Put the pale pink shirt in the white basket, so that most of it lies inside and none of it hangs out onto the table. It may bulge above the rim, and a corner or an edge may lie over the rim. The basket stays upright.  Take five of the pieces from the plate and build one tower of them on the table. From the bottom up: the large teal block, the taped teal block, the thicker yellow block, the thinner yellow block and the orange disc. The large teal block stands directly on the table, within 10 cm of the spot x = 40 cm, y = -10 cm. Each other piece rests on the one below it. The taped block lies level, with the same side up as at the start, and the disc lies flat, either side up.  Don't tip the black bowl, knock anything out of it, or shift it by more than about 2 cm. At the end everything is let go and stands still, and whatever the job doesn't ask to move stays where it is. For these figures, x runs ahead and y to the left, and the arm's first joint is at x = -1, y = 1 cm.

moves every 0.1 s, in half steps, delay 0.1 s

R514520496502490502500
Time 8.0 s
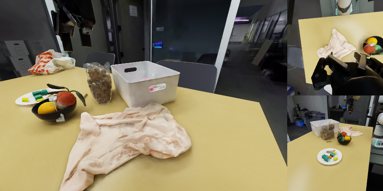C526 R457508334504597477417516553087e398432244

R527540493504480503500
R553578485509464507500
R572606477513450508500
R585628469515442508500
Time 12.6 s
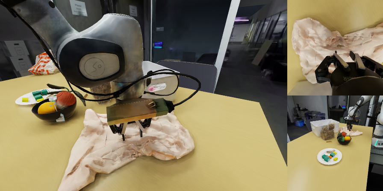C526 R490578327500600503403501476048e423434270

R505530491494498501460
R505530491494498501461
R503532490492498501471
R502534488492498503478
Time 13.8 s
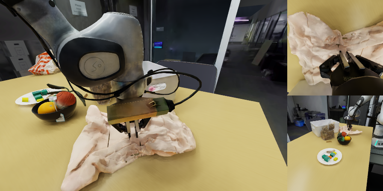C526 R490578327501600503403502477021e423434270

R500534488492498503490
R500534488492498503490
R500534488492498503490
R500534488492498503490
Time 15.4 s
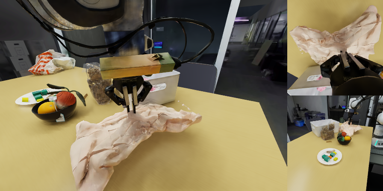C526 R490548328500600505403501474014e413432250

R502292482494504497490
R504296483493504495490
R506298485491504495490
R508300487491504495490
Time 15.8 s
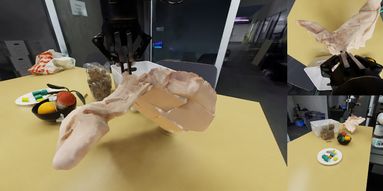C526 R489517328500600509404503474014e405433238

R509300489489506495490
R510306515491506495490
R511312541492506497490
R514350597495502495490
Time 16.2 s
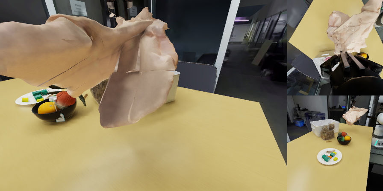C526 R490488327503599511404506474014e404434236

R517390647499496494490
R520444687499494494490
R522482705499494494490
R527502714501494494490
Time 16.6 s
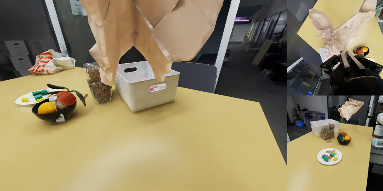C526 R490470348507598516406512469014e410432249

R531508718505494491490
R531506718505494491490
R531504716507494491490
R530504718509494491490
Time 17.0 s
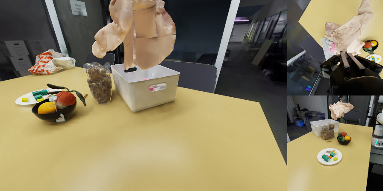C526 R493471378510597522408518465014e417434269

R530506718509494489490
R528508708507494491490
R527510700507494491490
R525512664505496493490
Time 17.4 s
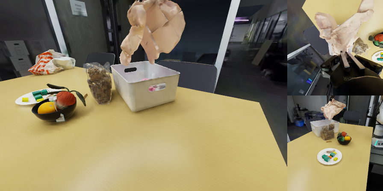C526 R495471406514595529411525461014e424441288

R522514630503498496490
R516516581
R511514543
R508512519497504504490
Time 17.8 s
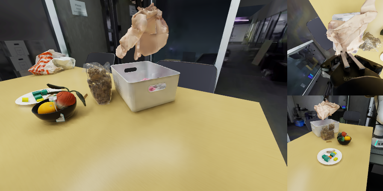C526 R497471421517593532413530460014e429449302

R505512505495504507490
R500516502495504507490
R501514504497504504490
R499508506
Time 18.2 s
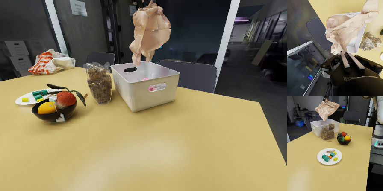C526 R498473422516594530412528461013e431452305

R497500504
R496494501
R498492498
R499496496
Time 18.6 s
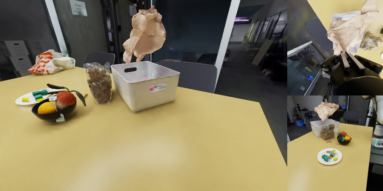C526 R498473423516594530412527461013e432454306

hold
R501502496
R499502496
R500502498
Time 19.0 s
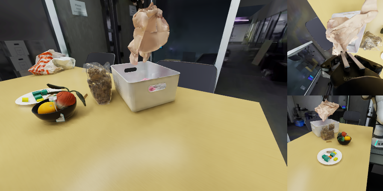C526 R498472423516594530412527461013e432454306

hold
hold
hold
hold
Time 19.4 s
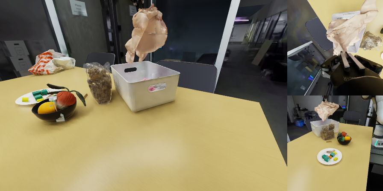C526 R498472423516594530412527461013e432454306

hold
hold
hold
hold
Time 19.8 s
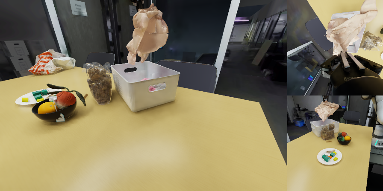C526 R498473423516594530412527461013e432454306

hold
hold
R500522498498498500490
R500546498496498502490
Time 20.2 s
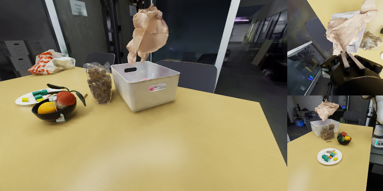C526 R498473423515594530412527461013e432454306

R502588500492498503490
R504618503490498503490
R505640505488498503490
R503648506488498503490
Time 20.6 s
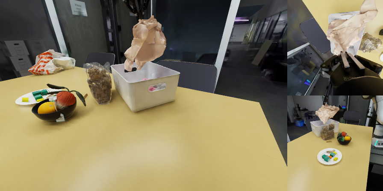C526 R498486423512596525411522460013e431453306

R504636503490498503490
R507622505490498503490
R509610505492498503490
R511602507492498501490
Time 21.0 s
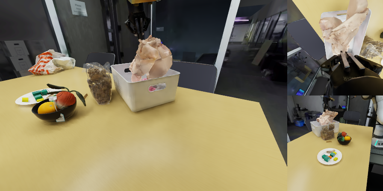C526 R497509422508598517410514459013e431454307

R513600508494498501490
R513604510492498501490
R517600510494498501490
R520598512494498501490
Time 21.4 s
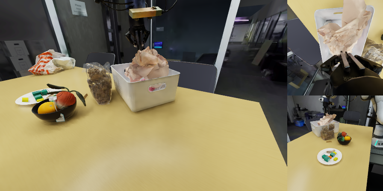C526 R495521422505599512410510458013e432456309

R524576511
R524552511
R526542511
R526542511
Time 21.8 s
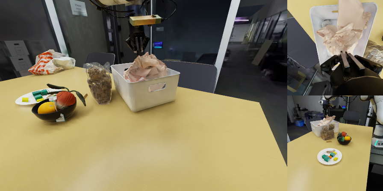C526 R495525422504599510410508458013e432458310

R526542511
R526542511
R528542511
R528542511
R528542511500500498519
R528542511500500498519
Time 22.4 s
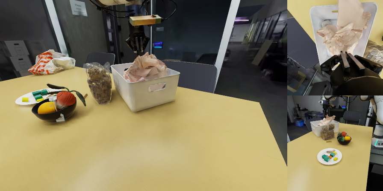C526 R495525422504599510410508458013e432458310

R528542511500500498519
R528542511500500498512
R528540511
R528540511
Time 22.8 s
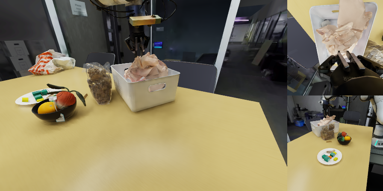C526 R495526422504599510410508457032e432458310

R528540511
R528540511
R528540511
R530540510
R530540510
R530540510
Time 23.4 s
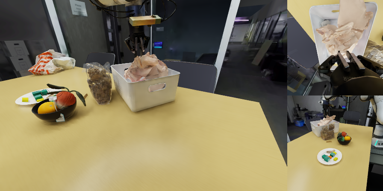C526 R494526422504599510410508457032e432458310

R530514510503500496500
R530488510505500495500
R530442510509500493500
R529400508513500490500
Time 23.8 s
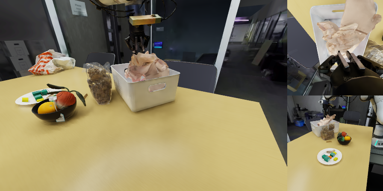C526 R495524422505599511410509458032e432457309

R501372504515500490500
R469356496513500492500
R411400481506500497500
R363450471498500500500
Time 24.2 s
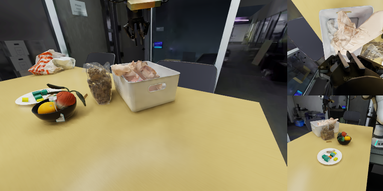C526 R494507423509598518411516458032e430453306

R332500461492502503500
R319524454488502503500
R320530450490504503500
R328528449492504503500
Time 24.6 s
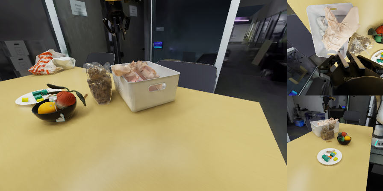C526 R468504420507599514411512456032e421445298

R332524451494504503500
R337522454496504502500
R337522458498504502500
R338520460498506500500
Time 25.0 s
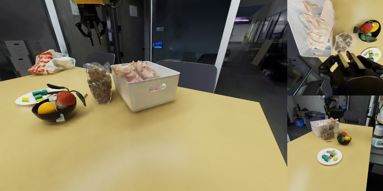C526 R439509413504600507411507455032e413439290

R338520464498506500500
R339518468498506502500
R341522474498506502500
R342526480496506502500
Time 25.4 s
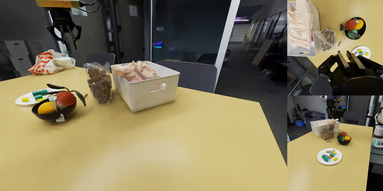C526 R410512406502600503411504455032e407436284

R344538493497508504500
R345548503497508504500
R348564523499540504506
R350580541499570504506
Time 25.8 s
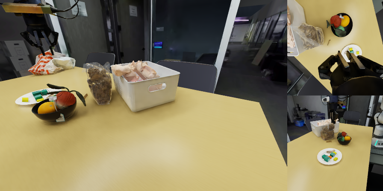C526 R384518401501600499410501457032e403436284

R356596558498590502510
R362606574498598502505
R368610589500600502509
R371614599500600502505
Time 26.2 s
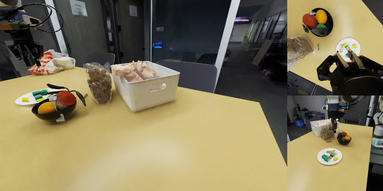C526 R360532402500600496400500496043e398441293

R372616603500602500509
R374618607498604500505
R392614600500594500507
R409610594500582500500
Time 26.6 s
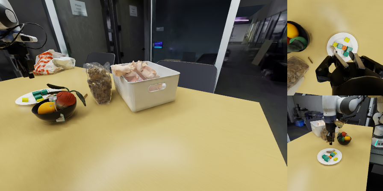C526 R340550410498600494410501544053e390451307

R440596580502554500500
R464584569504532499500
R485554558504518501500
R498528549504512501500
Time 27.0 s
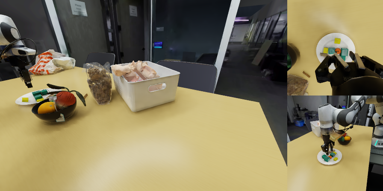C526 R329566416497600493425502566056e383462316

R503508542506510501500
R505500538506508499500
R504500534504506499500
R504504528
